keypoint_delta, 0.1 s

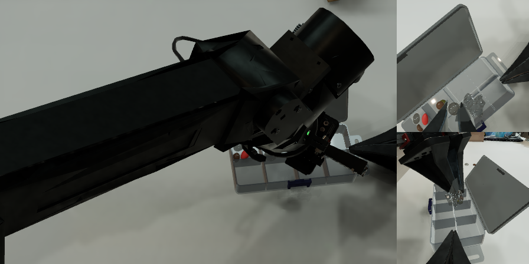R 180 665 351, -97 22 8, 8 0 100, 0. L 106 648 356, 24 90 35, 83 0 -56, 12. Camera 695, 0 87 49, 100 0 0

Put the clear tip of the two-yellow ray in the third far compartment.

R501505499504514494503515495 L514513504499497510507497504
